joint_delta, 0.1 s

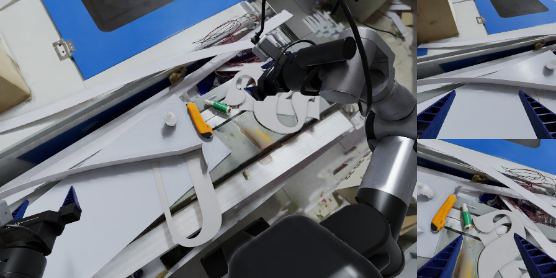R joints -55 -78 4 -113 -82 94 -68, 454 -287 195, 62 17 -77, 34 -94 7, 85. L joints -12 85 33 -123 85 74 67, 441 316 229, 79 -22 -58, -26 -96 1, 103. Camera 214 23 784, 25 -16 -95, -53 -85 0

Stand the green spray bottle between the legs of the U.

R257629775682537615454485
